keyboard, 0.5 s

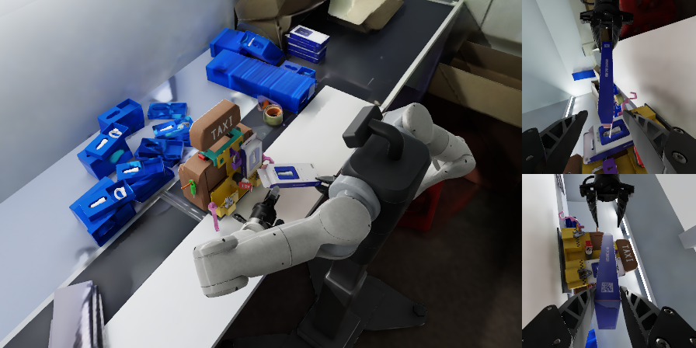R 199 1125 903, -94 -31 12, 32 -95 7, 29. L 38 1063 803, 34 18 92, -31 95 -7, 52. Camera 1227, 0 77 64, 100 0 0

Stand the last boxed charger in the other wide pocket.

R> f1 x6 L> d13 f6 w35 k1 x1
